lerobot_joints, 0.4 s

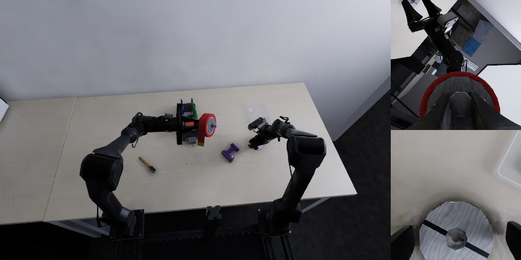R joints -6 114 -59 24 29 -61, 382 -298 21, 26 17 -95, 58 -82 1, 87. L joints -14 99 -61 -93 65 -12, 326 11 273, 15 -97 -21, 69 -5 72, 19. Camera -173 20 1005, 54 0 -84, -2 -100 -1
{"right_j1.pos": -6.4, "right_j2.pos": 113.6, "right_j3.pos": -58.6, "right_j4.pos": 24.4, "right_j5.pos": 28.9, "right_j6.pos": -61.2, "right_grip.pos": 88, "left_j1.pos": -14.4, "left_j2.pos": 99.5, "left_j3.pos": -61.2, "left_j4.pos": -92.6, "left_j5.pos": 64.7, "left_j6.pos": -12.3, "left_grip.pos": 19}

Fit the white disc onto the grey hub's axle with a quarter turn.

{"right_j1.pos": 0.5, "right_j2.pos": 120.7, "right_j3.pos": -72.7, "right_j4.pos": -0.8, "right_j5.pos": 47.7, "right_j6.pos": -33.1, "right_grip.pos": 89, "left_j1.pos": -14.4, "left_j2.pos": 99.5, "left_j3.pos": -61.2, "left_j4.pos": -92.6, "left_j5.pos": 64.7, "left_j6.pos": -12.3, "left_grip.pos": 0}
